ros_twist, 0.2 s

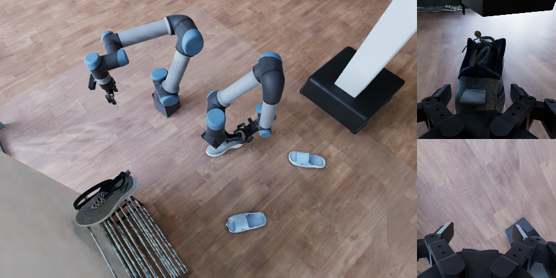R 329 -245 457, -3 2 -100, -67 -75 0, 85. L -133 347 69, 84 -33 -44, -37 -93 0, 85. Camera 586 734 1582, -34 -31 -89, -68 73 0

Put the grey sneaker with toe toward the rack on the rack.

right_twist: {linear: {x: 0.000, y: 0.000, z: 0.000}, angular: {x: 0.00, y: 0.00, z: 0.00}}
right_gripper: {position: 0.085}
left_twist: {linear: {x: -0.002, y: -0.003, z: -0.001}, angular: {x: 0.01, y: 0.00, z: 0.01}}
left_gripper: {position: 0.045}
